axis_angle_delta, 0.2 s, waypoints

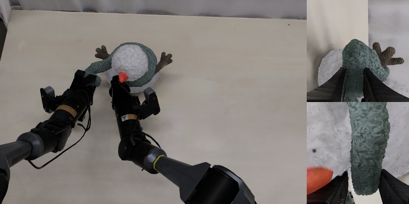R 428 121 103, 88 31 -35, -30 -21 -93, 35. L 422 200 118, 85 -20 -49, 47 -11 87, 19. Camera 85 -4 925, 34 3 -94, 8 -100 0

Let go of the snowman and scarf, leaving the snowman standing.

right position: -0.5 1.4 0.1; rotation: 0.14 0.14 0.98 4.2; gripper: 3.6
left gripper: 0.0
